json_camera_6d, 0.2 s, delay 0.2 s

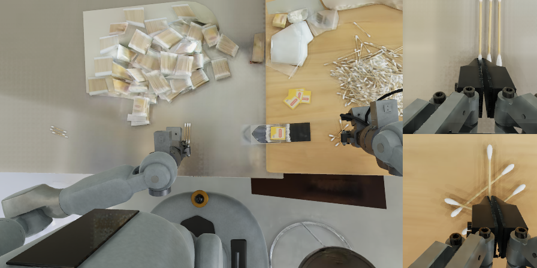R 434 0 793, 14 -7 99, 99 -7 -15, 4. L -63 29 930, 16 -23 96, 99 0 -17, 5. Camera 850, -17 -23 -96
{"right": {"position": [0.434, 0.000, 0.793], "rotation": [-0.078, -0.995, -0.055, 0.987, -0.069, -0.146], "gripper": 0.004}, "left": {"position": [-0.063, 0.029, 0.930], "rotation": [-0.043, -0.974, -0.222, 0.986, -0.005, -0.169], "gripper": 0.005}}

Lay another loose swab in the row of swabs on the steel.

{"right": {"position": [0.433, -0.001, 0.786], "rotation": [-0.077, -0.996, -0.054, 0.987, -0.068, -0.147], "gripper": 0.001}, "left": {"position": [-0.064, 0.027, 0.922], "rotation": [-0.046, -0.974, -0.222, 0.985, -0.007, -0.172], "gripper": 0.019}}
